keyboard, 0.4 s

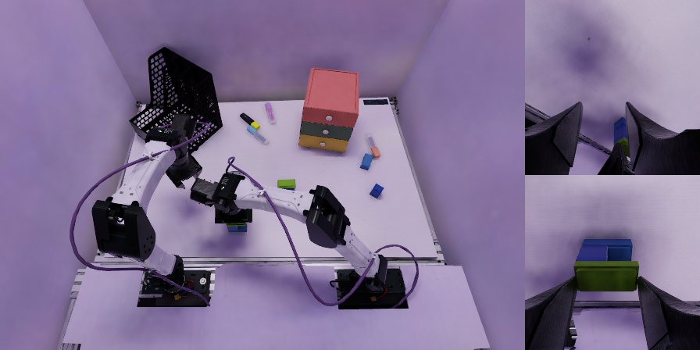R -108 875 365, 1 94 34, 100 -1 1, 62. L -261 803 469, -22 95 23, 74 1 67, 43. Camera 952, -2 86 52, 100 2 0

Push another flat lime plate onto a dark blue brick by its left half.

R> d1 x13
